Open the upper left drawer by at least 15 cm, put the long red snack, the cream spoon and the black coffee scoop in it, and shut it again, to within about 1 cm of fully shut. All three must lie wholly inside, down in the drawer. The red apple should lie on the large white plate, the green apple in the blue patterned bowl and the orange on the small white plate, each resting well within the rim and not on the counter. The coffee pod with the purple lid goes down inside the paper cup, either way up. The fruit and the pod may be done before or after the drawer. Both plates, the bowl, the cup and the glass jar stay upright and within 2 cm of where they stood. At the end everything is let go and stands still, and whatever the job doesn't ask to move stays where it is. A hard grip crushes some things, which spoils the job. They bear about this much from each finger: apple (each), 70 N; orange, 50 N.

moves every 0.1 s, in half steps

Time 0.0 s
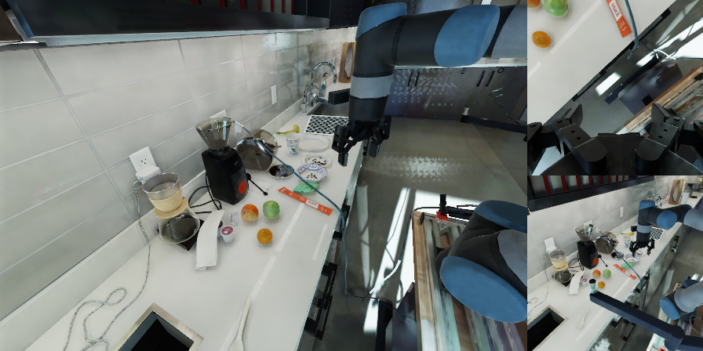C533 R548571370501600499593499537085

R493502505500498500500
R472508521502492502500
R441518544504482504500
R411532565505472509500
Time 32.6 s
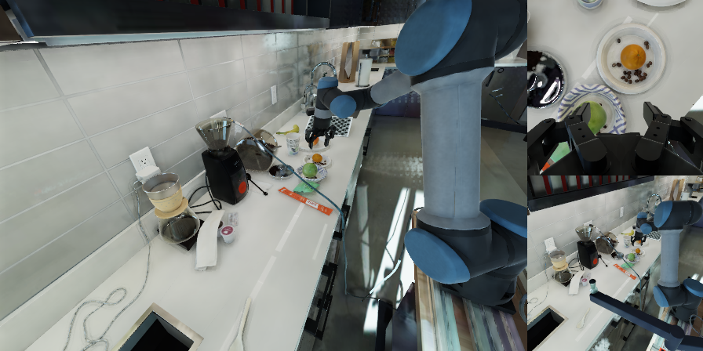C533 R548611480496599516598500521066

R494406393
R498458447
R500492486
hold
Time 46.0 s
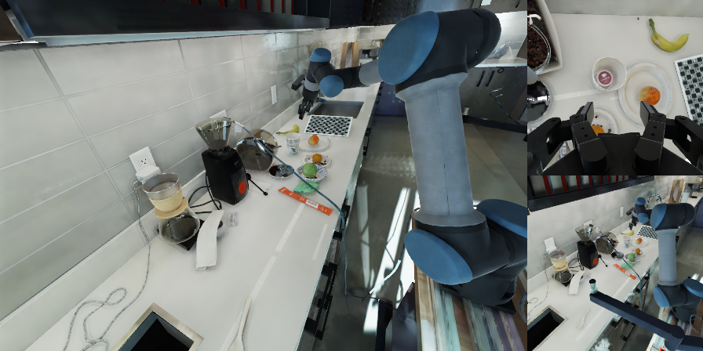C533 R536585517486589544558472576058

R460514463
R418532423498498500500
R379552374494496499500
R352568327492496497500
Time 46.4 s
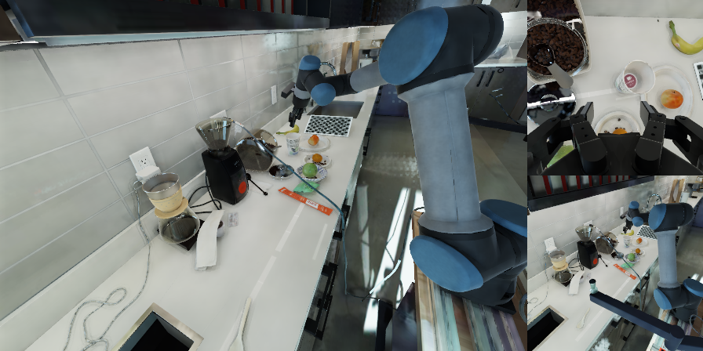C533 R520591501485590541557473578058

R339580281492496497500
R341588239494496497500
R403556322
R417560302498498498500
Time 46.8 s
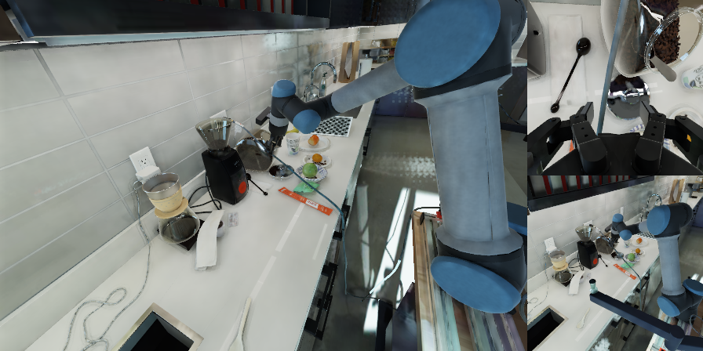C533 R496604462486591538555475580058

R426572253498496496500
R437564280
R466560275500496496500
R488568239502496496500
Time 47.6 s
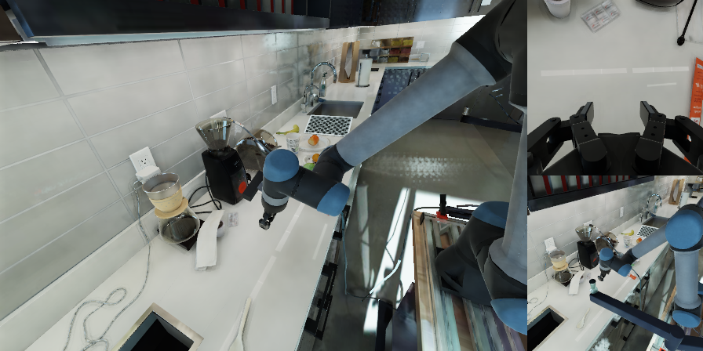C533 R491627375487591539550472582058

R572544319506494501500
R602544316508494503500
R650556271512490503500
R654544320511492505500
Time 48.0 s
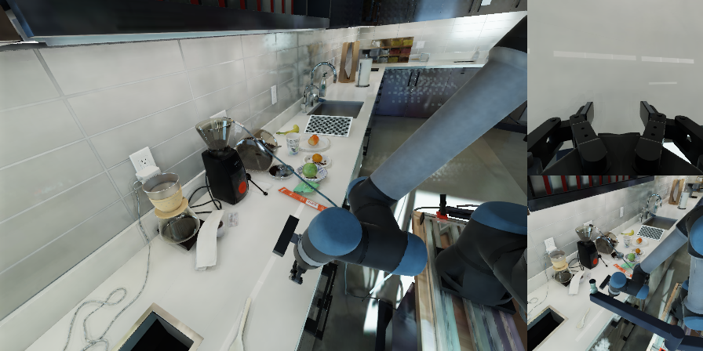C533 R511636340484589543546468583058

R652536360510492505500
R640526396507492507500
R618518428507492507500
R589512455505494507500
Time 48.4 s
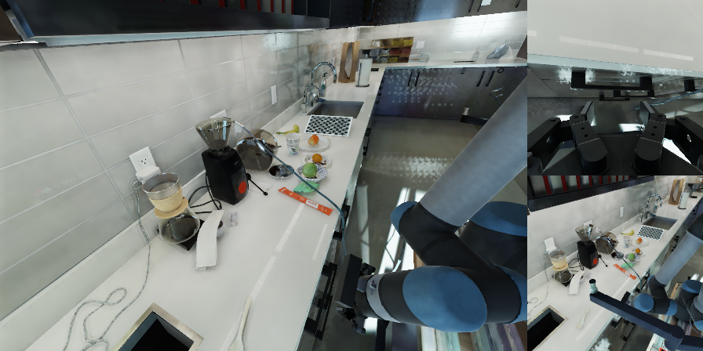C533 R535641322478586546543466583058

R555508476504498504500
R523504490
R506502499
hold
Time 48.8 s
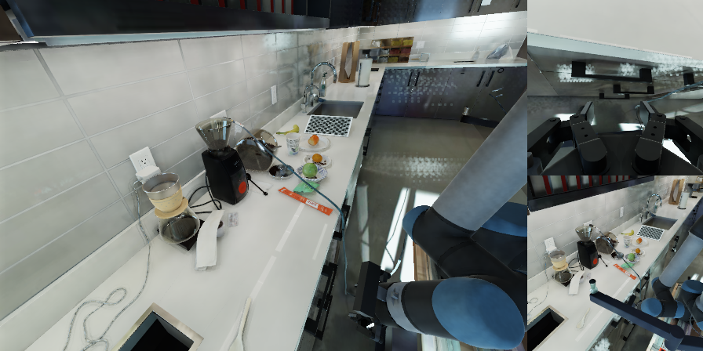C533 R540641320477585547544466583058

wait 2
R494506503
R475522511
R451546523
R432572535
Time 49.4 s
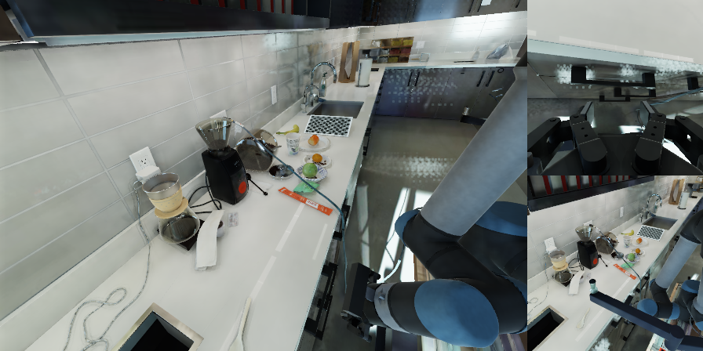C533 R534646322477585547544466583058

R429590547
R434598553
R448596553
R465584546
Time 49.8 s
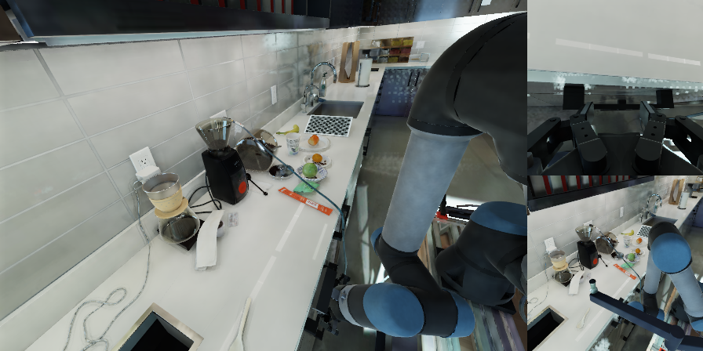C533 R523663331477585547544466583058

R480558532
R492528515
R496506502
hold
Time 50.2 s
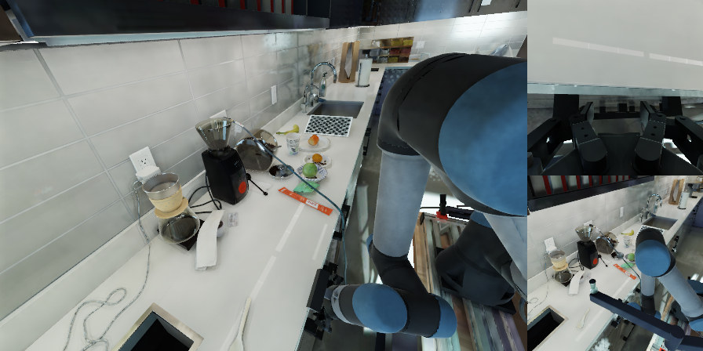C533 R522668334477585547544466583058

hold
hold
R496508502500500500460
R496514502500500500460
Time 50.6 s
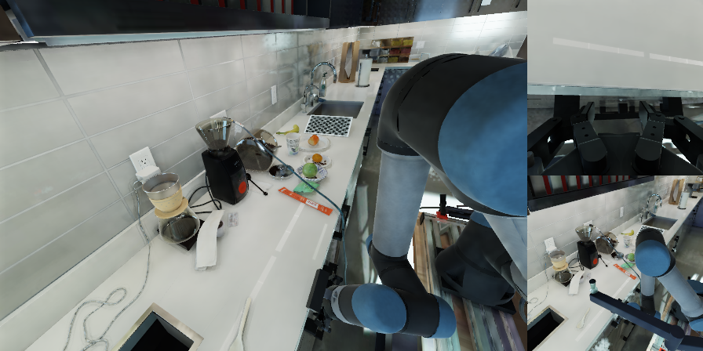C533 R522669334477585547544466583048

R494518503500500500460
R494516503500500500460
R494516503500500500473
R496518504500500500486
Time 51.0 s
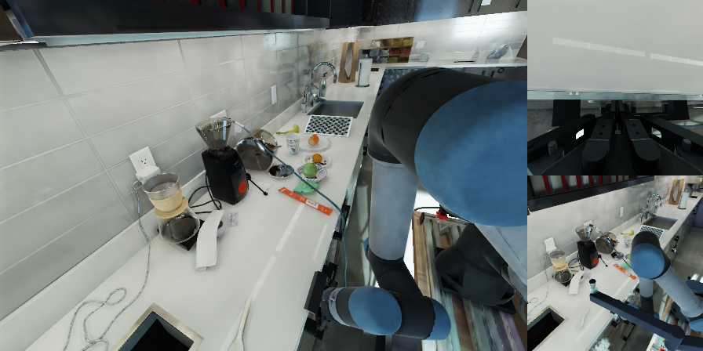C533 R520672335477585547544466583001

R498518502
R498518502
R500518500
R500518500
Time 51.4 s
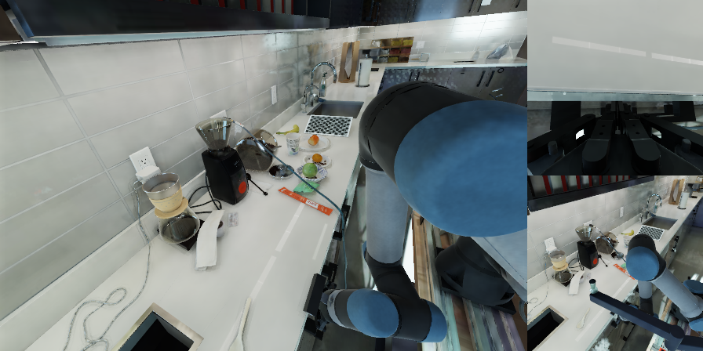C533 R520675335477585547544466583001

R509514495498500496499
R517508490497502494499
R526504487497502494499
R528504485497502494499
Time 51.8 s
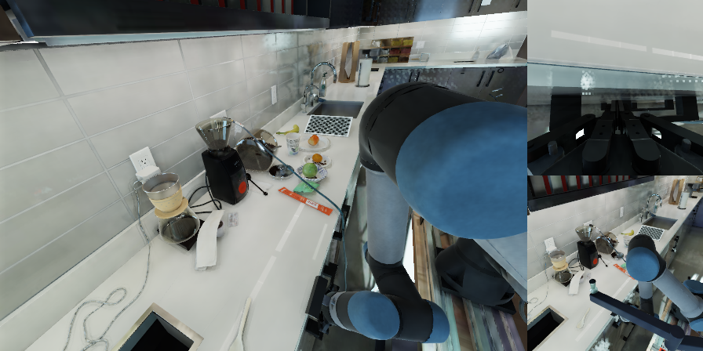C533 R523676334480586546544466583001

R528504485497502494499
R528504485497502492499
R528504485497502494499
R528504485495502493499
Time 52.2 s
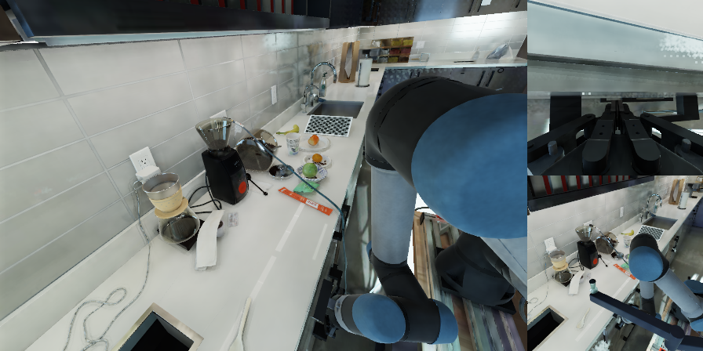C533 R528677331484588545543465583001

R528502485495504493499
R528502485495504491499
R530502483497502494499
R532502483
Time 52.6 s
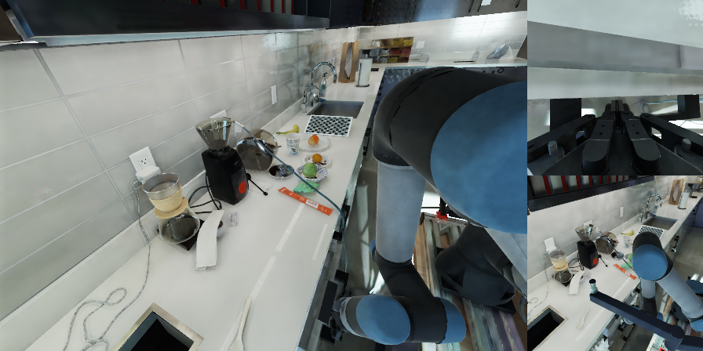C533 R532677329488589543544466583001

R532500481498500496499
R532502483
R530502483498502496499
R532502483496502496499
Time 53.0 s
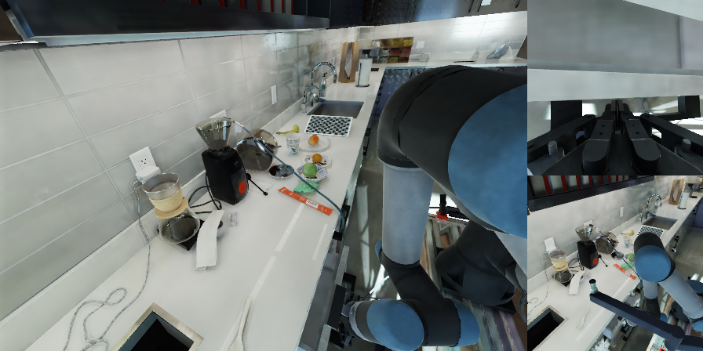C533 R537677326490590543544466583001

R532500483496502496499
R532500483496500496499
R532500483498500496499
R532500483498502496499
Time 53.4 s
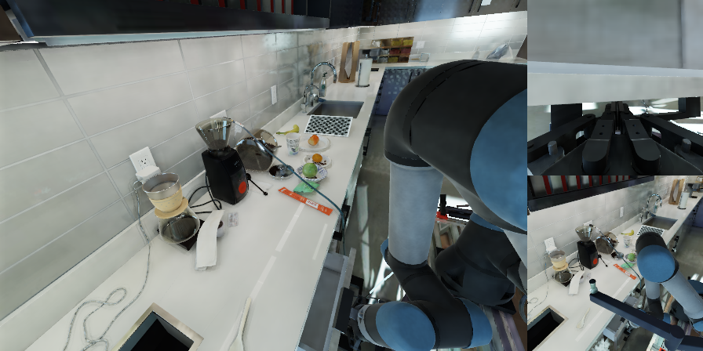C533 R543677323492591541543466583001

R532500481
R530500483498502496499
R530500483
R530500483496500496499
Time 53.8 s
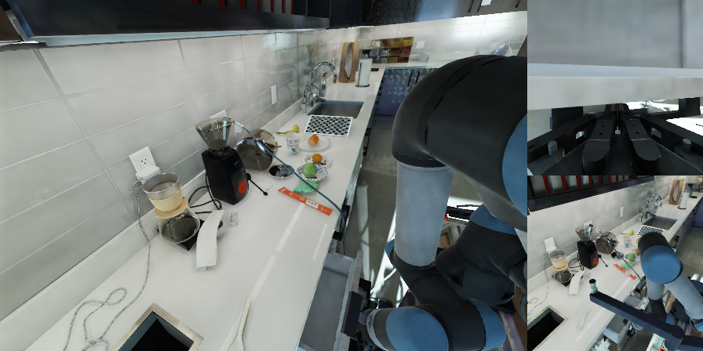C533 R548677321495591541544465583001

R532500483496500496499
R532500483496502496499
R532500483
R532500483498502496499
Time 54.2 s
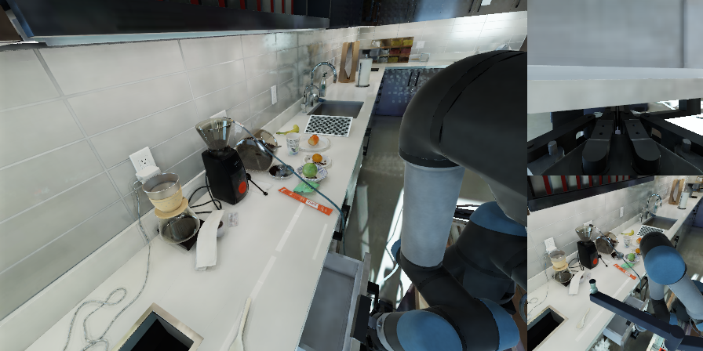C533 R553677318497592539544466583001

R532500483
R530500483496502496499
R521500488
R519500490
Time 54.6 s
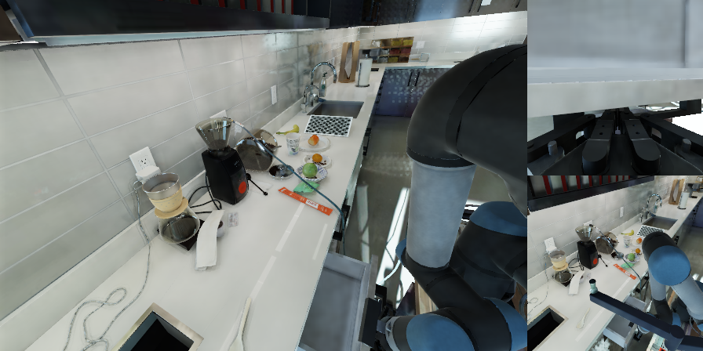C533 R557677315499592538544466583001

R519500490500500496499
R521500488
R519500490
R519500490498500498499
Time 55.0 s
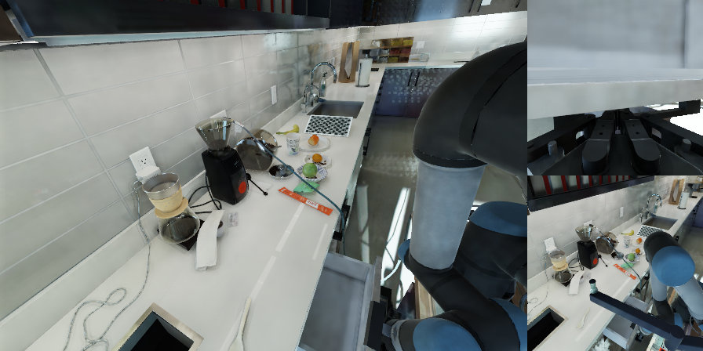C533 R560677314500592539543465583001

R519500492
R517500492
R511494493
R505486494
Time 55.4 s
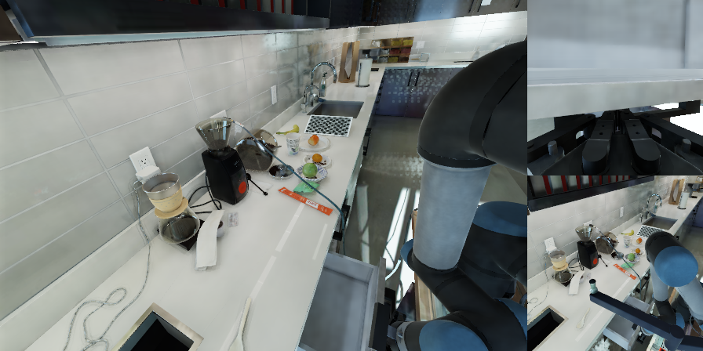C533 R562677313501592538543465583001

R500480496
R500478496
R500480496
R500480496
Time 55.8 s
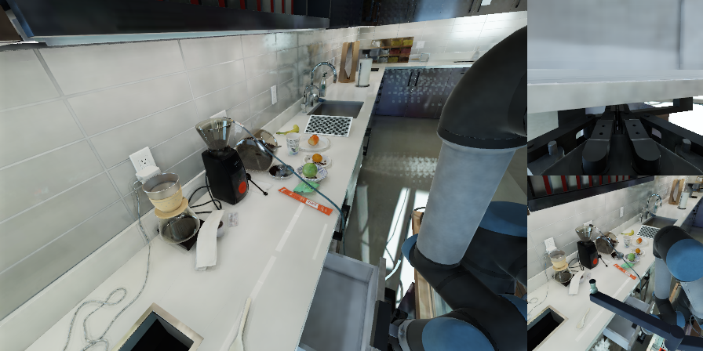C533 R562673312501593538543465583001

R500488498
R500494498
hold
hold
R500494498498502500499
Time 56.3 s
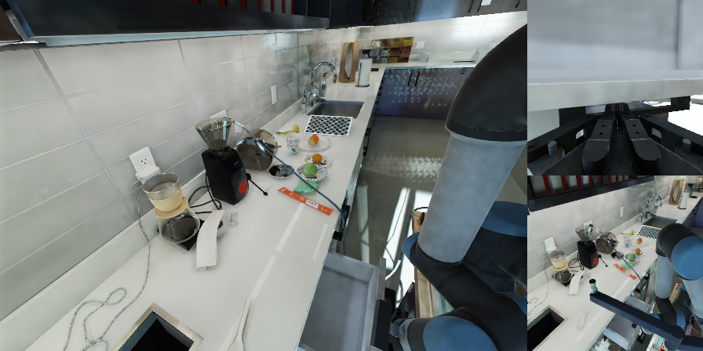C533 R562672312501593538543465583001

R501482494500504500499
R501464490500506500499
R503448486502508502499
R507436487502510504499
